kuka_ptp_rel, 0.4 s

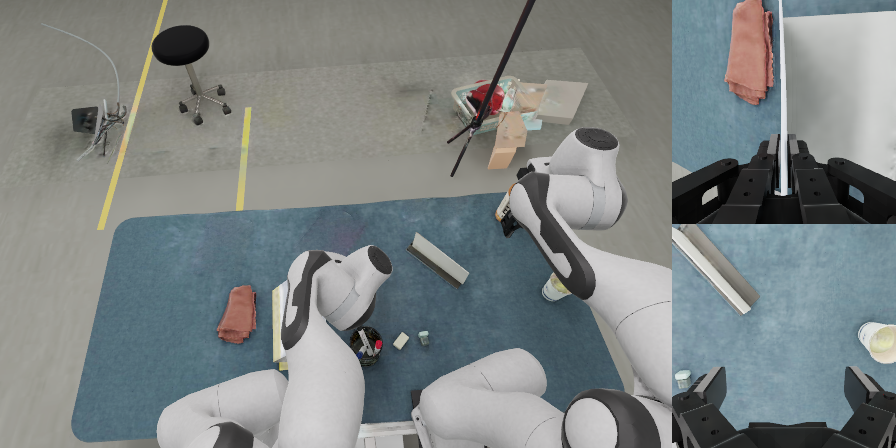R joints 18 -37 -40 -139 -24 108 -55, 351 -449 335, 0 0 -100, 2 -100 0, 81. L joints 15 -38 -65 -157 -7 114 -79, 248 118 183, -1 58 -81, 2 -81 -58, 5. Camera -108 28 1192, 52 -2 -85, -7 -100 -2

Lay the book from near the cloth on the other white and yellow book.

R: GRIP(81.1)
L: PTP_REL {A1 2.88, A2 2.64, A3 -3.33, A4 -1.25, A5 0.75, A6 3.88, A7 -1.93}
L: GRIP(0.0)
